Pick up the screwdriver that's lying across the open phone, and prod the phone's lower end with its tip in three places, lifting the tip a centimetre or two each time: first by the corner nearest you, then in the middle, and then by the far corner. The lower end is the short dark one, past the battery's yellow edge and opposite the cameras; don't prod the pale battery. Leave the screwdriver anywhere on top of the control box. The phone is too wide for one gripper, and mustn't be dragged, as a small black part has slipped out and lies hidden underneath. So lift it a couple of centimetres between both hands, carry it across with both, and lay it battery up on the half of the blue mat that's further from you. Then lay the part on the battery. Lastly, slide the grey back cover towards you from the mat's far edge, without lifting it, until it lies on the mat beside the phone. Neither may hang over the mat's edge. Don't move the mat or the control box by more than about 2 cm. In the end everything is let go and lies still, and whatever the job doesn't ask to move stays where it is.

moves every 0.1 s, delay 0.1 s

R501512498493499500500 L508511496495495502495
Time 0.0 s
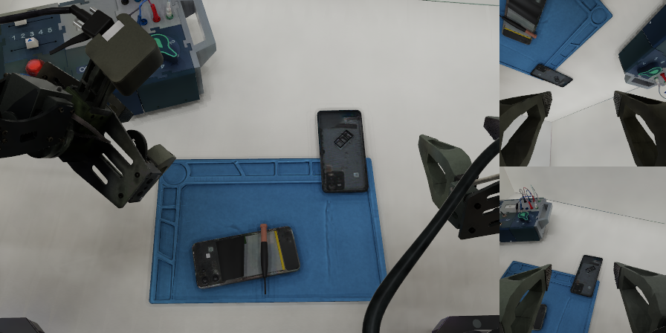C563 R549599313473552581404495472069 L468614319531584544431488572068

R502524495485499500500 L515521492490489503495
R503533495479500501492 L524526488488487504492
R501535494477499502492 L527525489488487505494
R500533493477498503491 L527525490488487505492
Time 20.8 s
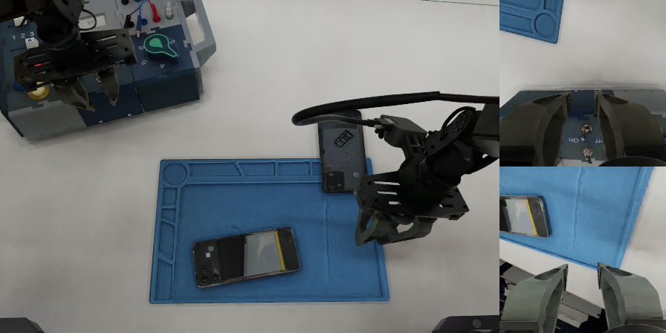C563 R538659303467591475407464491032 L444645347505600501402505480025

R482505504 L520515461499502498500
R482505504 L520517461
R482505505 L519517461499501498500
R482505504 L519518461499501498500
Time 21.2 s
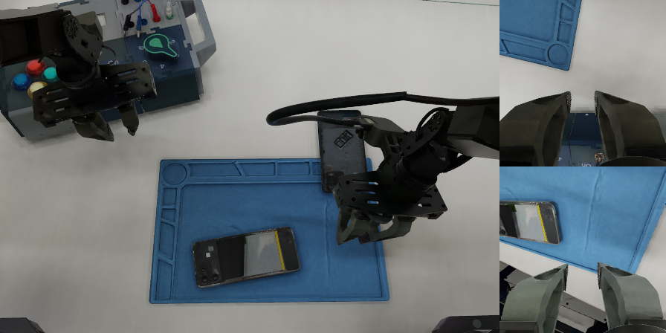C563 R532660304467591475407464491032 L452648336508600503402508482025

R482506504 L518519461499501498500
R482506503 L517520460
R481506504 L517520460499502499505
R481505505 L517520460499502499505
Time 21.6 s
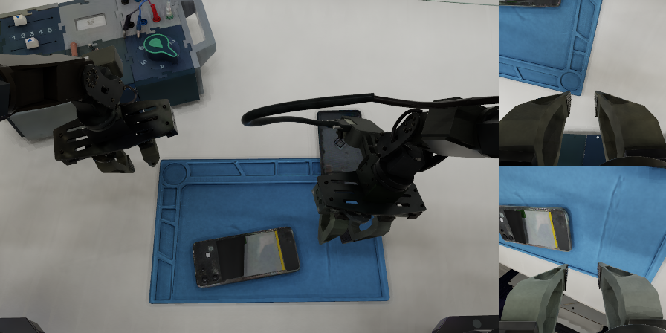C563 R525662305467591475407464491032 L459652325511599505402511484027

R482506504 L516520459
R482506503 L516520460498501499500
R483507503 L516520460498501499500
R483509503 L515521460499501499500
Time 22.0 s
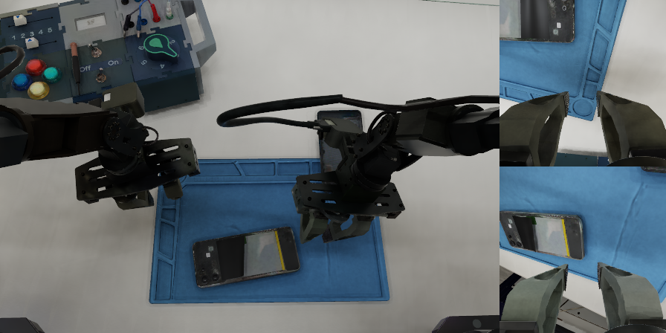C563 R519664305467591475407464491032 L467656314514599506402515485030

R485512503 L515521460499502500500
R487514502 L513521460499502500500
R492510502 L506517471
R495510501 L504520477
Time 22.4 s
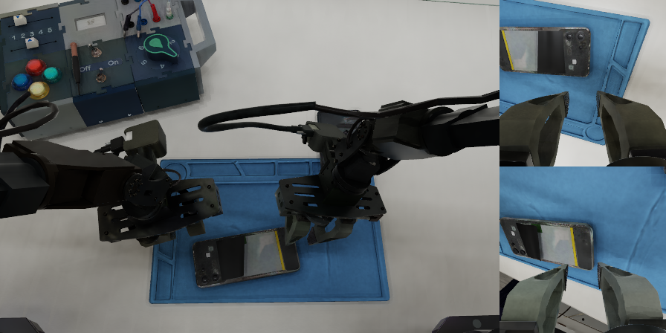C563 R515668306467591475407464492032 L475660303517598508402518489030

R495511501 L503524479497500502500
R496512501 L503527478497501502500
R497507501 L498522482497500503500
R498506501 L494521487497499503500
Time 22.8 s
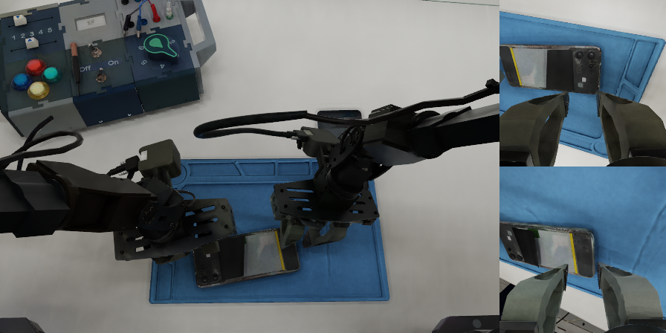C563 R514671306467591475407464492032 L479664300519598509403520488030

R498506501 L492523490497500504500
R499507501 L491524491496500504500
R499506500 L491523490496501504500
R499505501 L492521491497501503500
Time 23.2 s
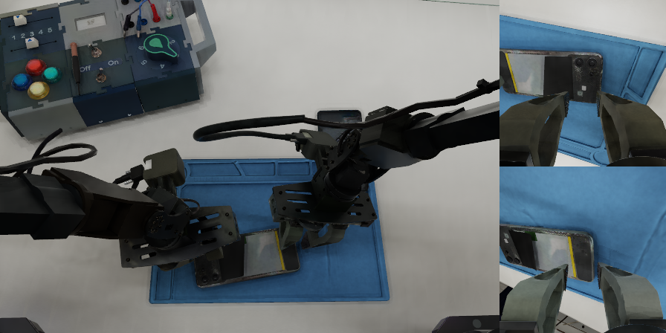C563 R514673306467591475407464492032 L479668299519598508403520488030

R499505501 L492519492497500503500
R499505501 L493519493497500503500
R499505501 L493518493497500504500
R500503500 L493515493498501504500
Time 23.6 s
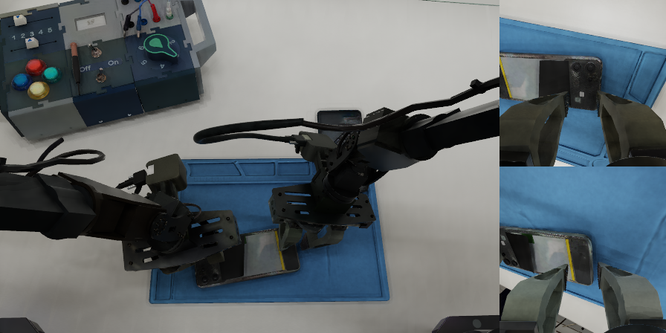C563 R514674306467591475407464492032 L479671299519598508403519487030

L493512494498501503500
L492511493498501503500
L492510493497500503500
L492510493497500503500
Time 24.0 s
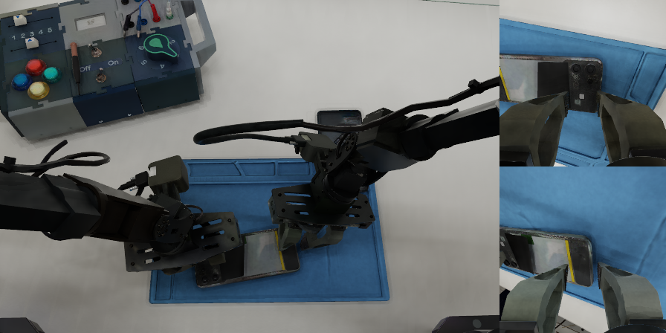C563 R514674306467591475407464492032 L479672299518598508403519487030

L492510493497500503500
L493508494498501502500
L494505496
L495504497
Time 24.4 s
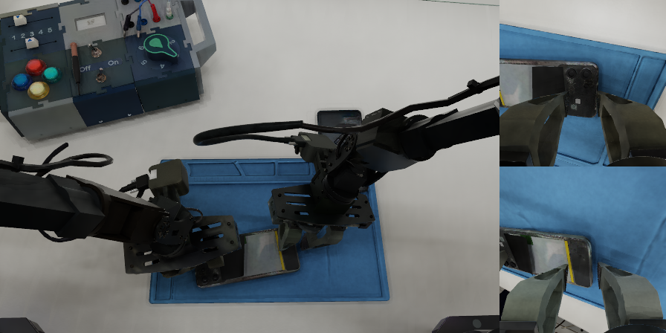C563 R514674306467591476407465492032 L479673298518598506402518488030

L495504497
L496503498
L496504497
L496504497
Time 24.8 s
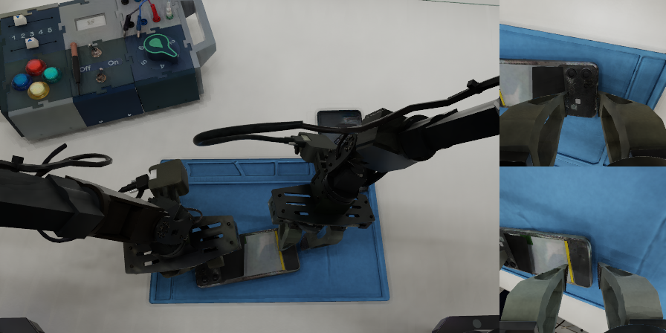C563 R514674306468591475407465491032 L479673298518598506402518489030

L496503498
L496504498
L496504497
L496503498
L496503497
R497500500 L497502497
R494500499499499500500 L498499498
R492500500 L502500498
R492499500 L507500498
R492499500 L511499498
R491499500 L514499499
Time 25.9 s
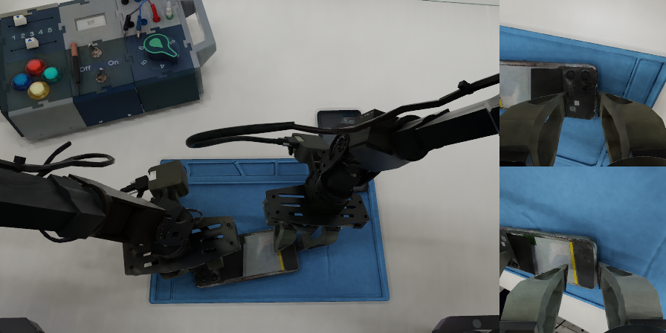C563 R512675305468591475407465491032 L478673298516599505402516487031

R492499500 L513499499
R492499499 L513499499
R491495500 L512495499
R491492500 L511492499
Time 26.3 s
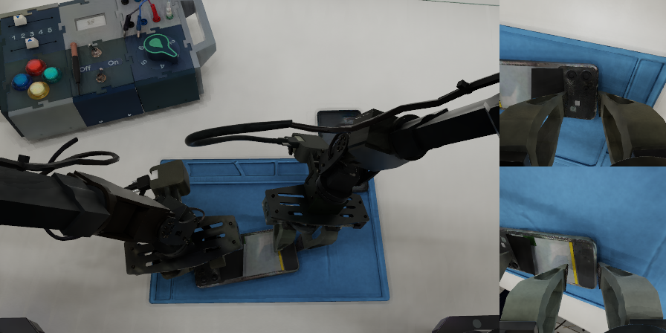C563 R512675305468591474407465491032 L479673298515599505402515486032

R491484501 L511484499
R491476501 L511476500
R495474512502501501500 L509475513502503499500
R499477523502504501500 L507477525502504499500
